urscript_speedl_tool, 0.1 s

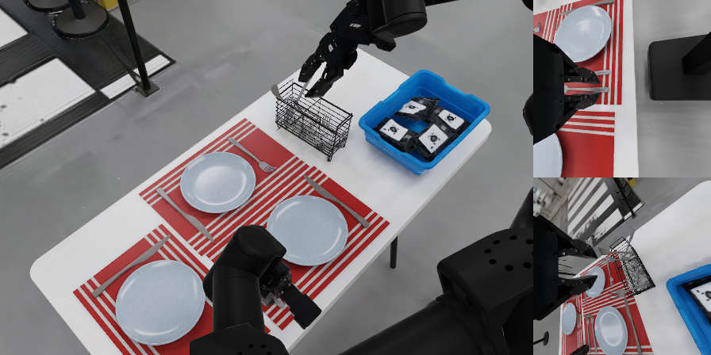R 92 820 880, -47 88 6, 29 22 -93, 42. L 7 1030 436, 8 98 18, -72 18 -67, 23. Camera 1059, -1 80 59, 100 1 0

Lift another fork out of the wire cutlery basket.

speedl(in_tool([0.013, -0.054, 0.031, -0.01, 0.04, -0.19]), a=5) # right
rq_move(151) # right
speedl(in_tool([-0.008, -0.011, -0.144, 0.00, 0.00, 0.00]), a=5) # left
rq_move(197) # left
